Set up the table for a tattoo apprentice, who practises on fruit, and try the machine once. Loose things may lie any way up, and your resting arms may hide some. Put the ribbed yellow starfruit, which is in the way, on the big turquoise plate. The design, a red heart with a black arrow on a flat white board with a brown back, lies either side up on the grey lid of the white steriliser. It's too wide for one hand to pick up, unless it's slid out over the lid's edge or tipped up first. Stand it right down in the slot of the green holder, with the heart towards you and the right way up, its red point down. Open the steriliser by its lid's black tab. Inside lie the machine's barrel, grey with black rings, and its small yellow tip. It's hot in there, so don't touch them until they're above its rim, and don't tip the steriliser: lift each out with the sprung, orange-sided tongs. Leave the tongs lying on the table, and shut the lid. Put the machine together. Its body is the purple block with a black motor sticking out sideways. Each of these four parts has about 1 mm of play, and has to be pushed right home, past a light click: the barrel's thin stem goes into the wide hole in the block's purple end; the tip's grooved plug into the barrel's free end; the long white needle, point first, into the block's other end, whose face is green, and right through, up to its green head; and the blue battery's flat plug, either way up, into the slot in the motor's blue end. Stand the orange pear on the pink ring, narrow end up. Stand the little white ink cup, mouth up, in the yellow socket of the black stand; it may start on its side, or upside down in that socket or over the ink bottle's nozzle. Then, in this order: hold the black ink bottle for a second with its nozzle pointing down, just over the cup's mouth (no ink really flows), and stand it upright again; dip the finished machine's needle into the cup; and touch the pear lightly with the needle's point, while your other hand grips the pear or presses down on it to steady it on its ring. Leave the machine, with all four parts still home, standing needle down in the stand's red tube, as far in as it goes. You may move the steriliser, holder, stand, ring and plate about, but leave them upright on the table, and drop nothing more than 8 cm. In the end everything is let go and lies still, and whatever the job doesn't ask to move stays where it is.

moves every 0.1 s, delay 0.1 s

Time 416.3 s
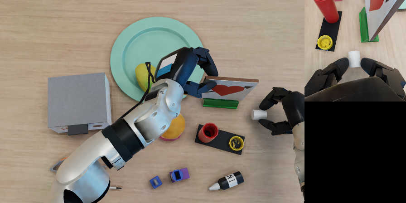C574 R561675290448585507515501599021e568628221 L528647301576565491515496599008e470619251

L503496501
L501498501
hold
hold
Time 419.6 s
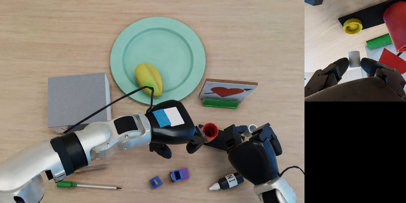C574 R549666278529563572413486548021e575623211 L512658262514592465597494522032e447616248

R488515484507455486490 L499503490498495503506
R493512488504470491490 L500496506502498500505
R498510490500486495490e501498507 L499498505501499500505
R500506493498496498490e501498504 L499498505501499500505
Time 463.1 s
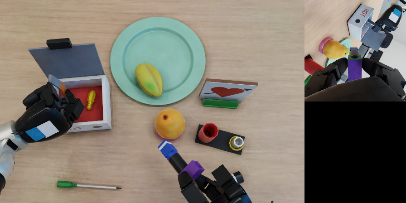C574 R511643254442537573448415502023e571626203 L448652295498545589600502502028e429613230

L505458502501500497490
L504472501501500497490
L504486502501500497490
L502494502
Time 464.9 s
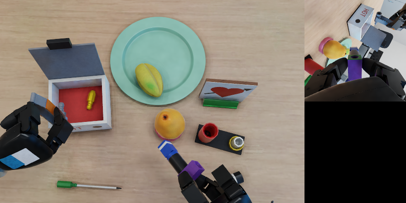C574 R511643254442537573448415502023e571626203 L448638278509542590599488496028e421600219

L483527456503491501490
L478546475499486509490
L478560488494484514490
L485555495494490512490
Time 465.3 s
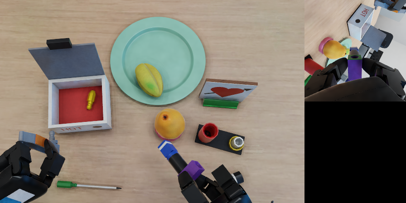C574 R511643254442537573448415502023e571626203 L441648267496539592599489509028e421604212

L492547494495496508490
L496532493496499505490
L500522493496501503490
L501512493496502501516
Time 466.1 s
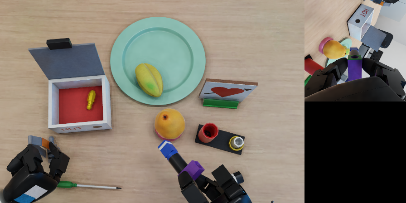C574 R511643254442537573448415502023e571626203 L438663267485541590599499517034e426616212

L503505495498502500505
L503504496
L502503497
L501502498
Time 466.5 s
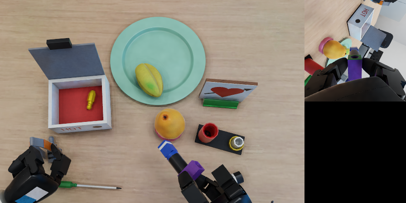C574 R511643254442537573448415502023e571626203 L438664266486542590599499516036e426616212

L501487500
L501471502
L508454512501501499500
L514446522502502497500
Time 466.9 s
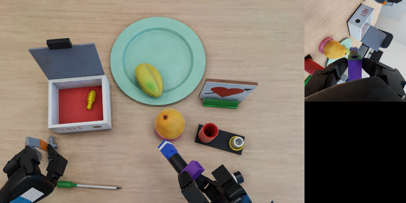C574 R511643254442537573448415502023e571626203 L438658266486544589599501515036e423610212

L523450535503504497500
L529458544502504496500
L533477552501505497500
L535492555499505499500
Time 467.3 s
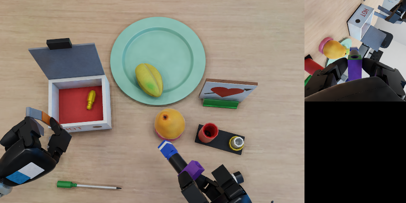C574 R511643254442537573448415502023e571626203 L444643276490541591599498511036e421600217

L536502556498505501500
L535505554496504503500e521528538
L520504533497502503500
L504501515
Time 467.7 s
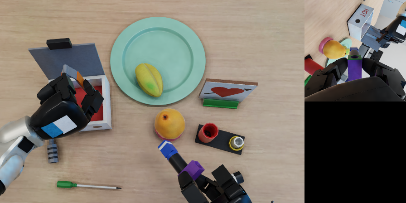C574 R511643254442537573448415502023e571626203 L461642297499543590600497502036e426609229

L496494506
L499492505
L500491505
L500491505
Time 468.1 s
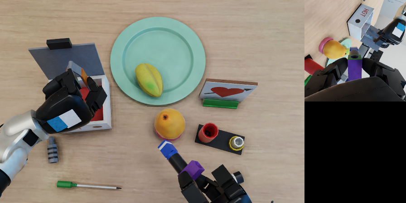C574 R511643254442537573448415502023e571626203 L461643298498545589600500503036e428610231

L501493504
L501495503
L501497502
hold
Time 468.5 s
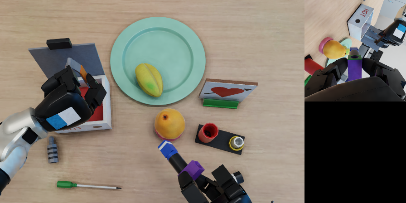C574 R511643254442537573448415502023e571626203 L461642299497543590600499503036e428610231

hold
hold
L501508500
L501517500
L499527499
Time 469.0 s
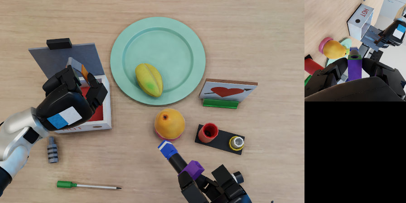C574 R511643254442537573448415502023e571626203 L462643300498543590600498503036e429611231

L497534498
L496534498
L495532498499500503500
L495524498499500503500
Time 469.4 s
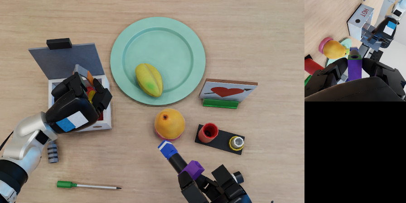C574 R511643254442537573448415502023e571626203 L462653300498542591600497503036e433618233

L496516498
L498508498
L500505498
L501503498499501501462
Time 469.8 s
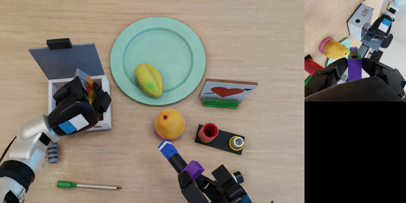C574 R511643254442537573448415502023e571626203 L461657300497543590600498504036e436620233

L501503498499501501462
L501503498499501501475
L501503498499501501477
L501502498499501501477
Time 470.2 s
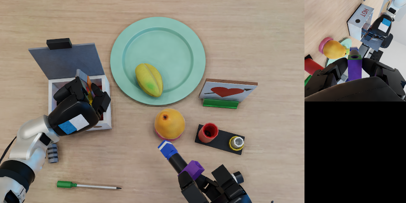C574 R511643254442537573448415502023e571626203 L461657300497543590600499504026e436620233

L500502499499500501477
hold
L500501499
L500493499
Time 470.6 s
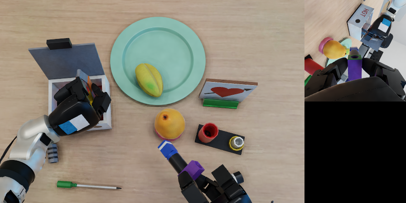C574 R511643254442537573448415502023e571626203 L461657300497543590600499504026e435620233

L500485499
L501472499
L502464500
L503459501e483472498
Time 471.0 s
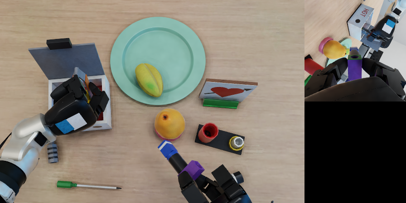C574 R511643254442537573448415502023e571626203 L460652299496544590600502503026e432616232

L505458500501501497490e486472498
L504473500501501497490
L504488500500500497490
L502494503
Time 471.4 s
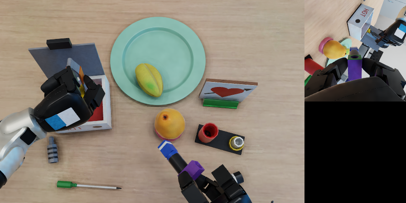C574 R511643254442537573448415502023e571626203 L461641298497544590600501502026e427608231

L500494503
L500494503
L500494503
L500495503
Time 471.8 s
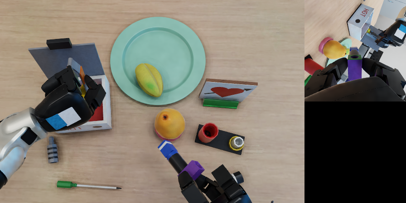C574 R511643254442537573448415502023e571626203 L461641299497544590600501503026e427608231

L500496502
L500498501
hold
hold
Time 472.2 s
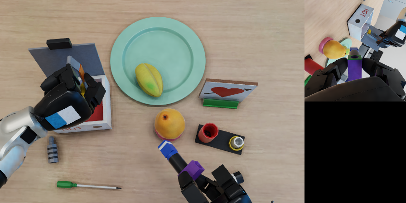C574 R511643254442537573448415502023e571626203 L461640299497543590600500503026e427607231

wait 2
L519500486499503505490
L537500472498506511490
L548505457501513508490
L547511450503517502490
L540523453503514497490
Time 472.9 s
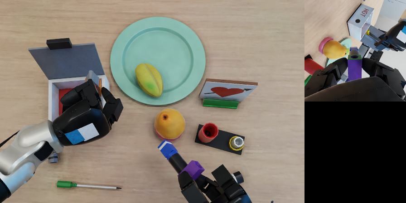C574 R511643254442537573448415502023e571626203 L472640289501543590600507495026e426607229

L538531458502512495490
L533542464500507495490
L527548469498504497490
L516544479
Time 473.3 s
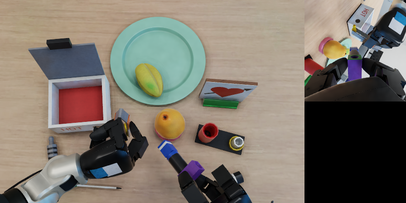C574 R511643254442537573448415502023e571626203 L485651275515541590599499484026e429616226

L506540486
L501528491
L500519493e507505507
L500510493499502501518e503499508
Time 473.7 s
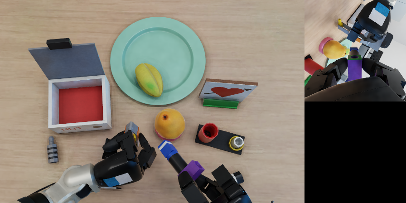C574 R511643254442537573448415502023e571626203 L487662273515541590599499484026e434623227

L501508492498501500518
L501507491497501500515
L502505493498501501510
L503505493498502501507
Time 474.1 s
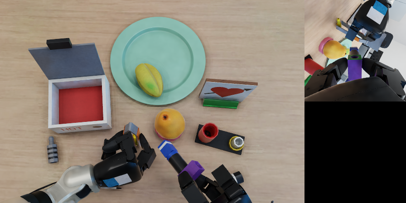C574 R511643254442537573448415502023e571626203 L487663272515541590599499484033e435622229

L503504493498502501506
L502503495499502500505
L502502496
L501501498
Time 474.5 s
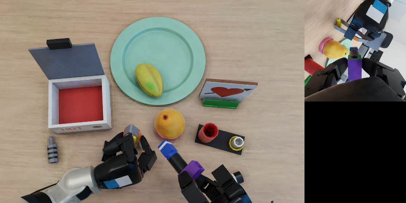C574 R511643254442537573448415502023e571626203 L487664271516542589599499483036e435622229

L500484499497499499500
L499468500495497498500
L495478496482488490500
L492499491470480483500
